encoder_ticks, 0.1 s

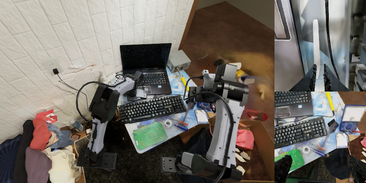R joints -13 76 98 -85 -7 -12, 267 -267 310, 46 3 -89, 2 -100 -3, 94. L joints -24 123 90 -50 -5 60, 399 67 20, 14 3 -99, -99 -9 -14, 15. Camera -103 9 898, 54 3 -84, 6 -100 1
1904,2910,3158,1080,1967,1911,94,1775,3449,3075,1477,1992,2732,15

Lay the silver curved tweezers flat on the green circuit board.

1904,2910,3158,1080,1967,1911,94,1774,3450,3080,1486,1990,2733,15
